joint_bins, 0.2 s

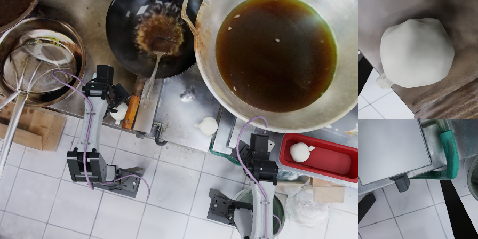R joints 11 70 66 -76 3 31, 220 -227 192, 18 -3 -98, -33 -94 -3, 89. L joints 13 93 74 -71 0 -44, 280 323 140, 0 0 -100, 83 -55 1, 89. Camera 140 18 1384, 12 3 -99, 26 -96 0

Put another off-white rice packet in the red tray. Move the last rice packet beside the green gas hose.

146 134 130 130 130 144 255 128 128 128 128 128 128 254
